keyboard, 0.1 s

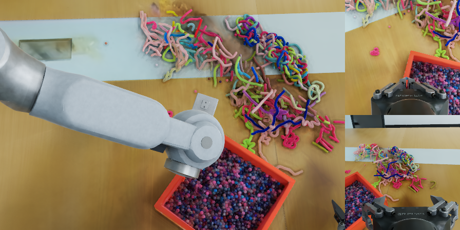R 373 840 143, -14 60 79, 99 2 16, 102. L 55 917 264, 9 97 23, 94 0 -33, 5. Camera 1009, 0 94 35, 100 0 0

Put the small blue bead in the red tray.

L> d6 f5 s10 x5
